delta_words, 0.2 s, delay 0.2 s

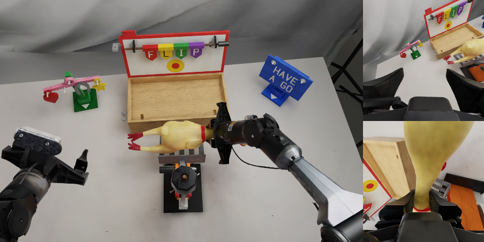R 84 753 315, -41 86 32, 3 36 -93, 28. L -264 582 211, 4 66 75, 93 24 -26, 96. Camera 899, 0 90 43, 100 0 0

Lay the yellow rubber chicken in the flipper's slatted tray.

R right 1 down 35 tipnear 2 ccw 1 tipleft 2 close 28 L left 2 away 1 tipaway 0 open 1
